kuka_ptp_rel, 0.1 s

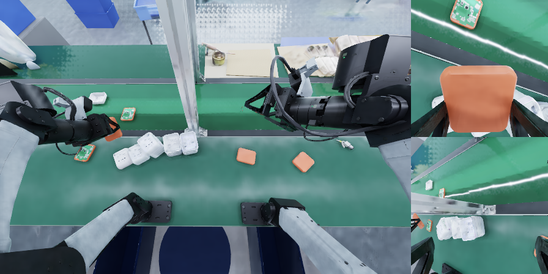R joints -3 64 68 -58 -36 17, 272 -147 259, 51 56 -66, 4 -78 -63, 98. L joints 34 71 58 -53 16 7, 259 349 155, 48 -1 -88, 35 -92 20, 61. Camera 52 -1 554, 42 1 -91, 2 -100 -1

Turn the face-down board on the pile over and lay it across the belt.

R: PTP_REL {A1 0.70, A2 -0.59, A3 -1.85, A4 2.36, A5 -1.58, A6 2.41}
L: PTP_REL {A1 -1.71, A2 -2.72, A3 -2.20, A4 1.45, A5 1.42, A6 0.22}
L: GRIP(47.2)
